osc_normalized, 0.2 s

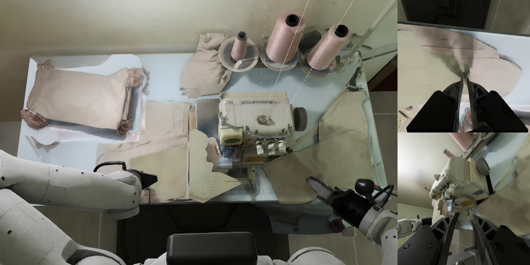R 219 -290 182, 62 59 -53, 0 -67 -74, 28. L 266 208 23, 33 3 -94, -10 100 0, 10. Camera 110 14 1064, 27 -1 -96, -2 -100 0

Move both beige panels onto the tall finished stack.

[0.000, 0.000, 0.000, 0.000, 0.000, 0.000, 0.30, -0.007, -0.002, -0.001, 0.002, 0.004, -0.001, 1.00]
